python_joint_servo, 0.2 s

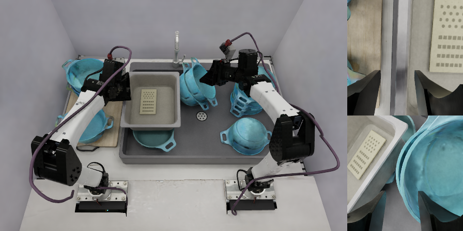R joints 8 92 70 -9 -40 12, 411 -123 236, 54 74 -40, 58 -67 -46, 38. L joints -16 81 71 -40 -9 -11, 347 228 206, 64 0 -77, 3 -100 3, 42. Camera -190 30 975, 50 -2 -87, -1 -100 2
right.servo_j([0.143, 1.614, 1.225, -0.152, -0.692, 0.215])
right.gripper.move(0.038)
left.servo_j([-0.275, 1.406, 1.236, -0.707, -0.162, -0.200])
left.gripper.move(0.042)

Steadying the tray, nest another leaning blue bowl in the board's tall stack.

right.gripper.move(0.039)
left.servo_j([-0.312, 1.391, 1.216, -0.708, -0.195, -0.189])
